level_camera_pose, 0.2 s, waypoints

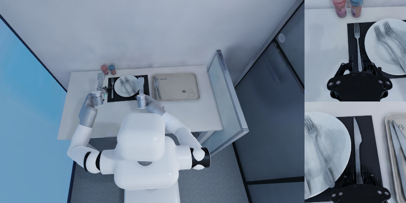R -91 1148 697, -5 71 70, 100 0 7, 20. L -346 1046 679, -2 67 74, 100 0 3, 21. Camera 1165, -1 88 47, 100 1 0
R477787424495571570600500507020 L414761420498567574600500503021

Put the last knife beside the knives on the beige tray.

R478787424495571570600499507017
